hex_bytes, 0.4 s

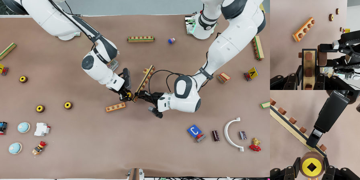R -52 916 306, 48 87 -15, 13 -23 -96, 52. L 2 923 310, -81 49 32, -47 -87 14, 31. Camera 1038, -2 94 35, 100 2 0

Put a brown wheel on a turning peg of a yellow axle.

7FA7E383F8197D3803DF780B86F8037DD7E57FBFED
